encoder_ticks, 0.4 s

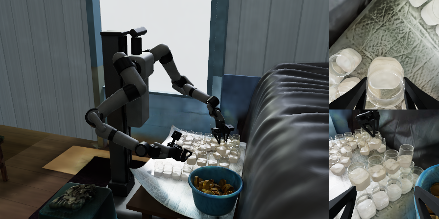R joints 51 47 23 -126 26 -11 -52, 355 -193 233, 56 79 -27, 82 -58 0, 74. L joints -21 28 -38 -90 5 59 -30, 523 121 159, 20 -24 -95, -75 -66 1, 45. Torso joints 480. Base. Camera 619 -1582 978, -25 91 -34, 97 26 0
2624,2588,2311,620,2338,1923,1452,74,1810,2365,1611,1023,2108,2716,1706,45,480,0,0,2048

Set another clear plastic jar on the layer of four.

2624,2588,2311,620,2338,1923,1452,74,1764,2336,1565,929,2133,2839,1723,39,480,0,0,2048
